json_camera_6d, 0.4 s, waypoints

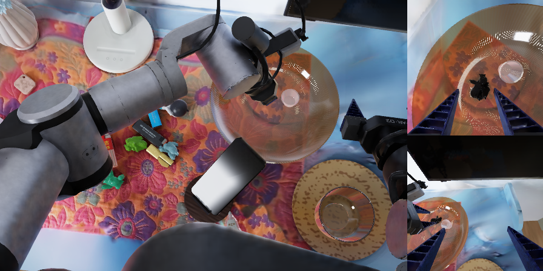R 303 -47 686, 9 -62 78, 99 12 -1, 103. L 130 -117 892, 41 0 91, 50 84 -22, 59. Camera 878, 0 -26 -97
{"right": {"position": [0.303, -0.047, 0.686], "rotation": [0.089, -0.775, -0.626, 0.992, 0.125, -0.014], "gripper": 0.103}, "left": {"position": [0.130, -0.117, 0.892], "rotation": [0.764, -0.549, -0.340, 0.501, 0.836, -0.225], "gripper": 0.059}}

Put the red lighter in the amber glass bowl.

{"right": {"position": [0.303, -0.047, 0.686], "rotation": [0.089, -0.775, -0.626, 0.992, 0.125, -0.014], "gripper": 0.103}, "left": {"position": [0.102, -0.127, 0.818], "rotation": [0.763, -0.549, -0.341, 0.501, 0.836, -0.225], "gripper": 0.060}}
